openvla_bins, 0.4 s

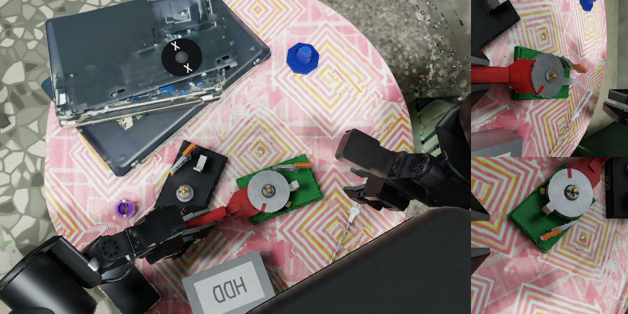R 213 44 816, -31 6 95, 41 -89 19, 29. L -59 115 841, 70 -16 70, 41 89 -20, 20. Camera 910, 0 -21 -98

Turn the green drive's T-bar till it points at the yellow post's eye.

128 128 128 128 128 128 71 106 137 126 128 128 128 21
